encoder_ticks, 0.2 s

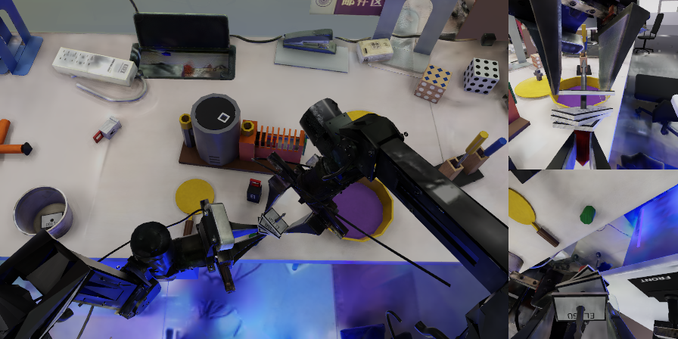R joints 31 101 88 -68 -32 74, 262 -46 160, -16 53 -83, -69 -67 -28, 43. L joints -37 103 23 77 35 4, 252 -13 120, 30 -95 -5, -95 -30 -1, 15. Camera -11 8 840, 47 -2 -88, -2 -100 1
2406,3196,3052,1274,1687,2894,43,1627,3219,2309,2924,2451,2096,15

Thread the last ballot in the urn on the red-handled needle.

2408,3198,3050,1277,1686,2894,39,1627,3219,2309,2924,2451,2096,0
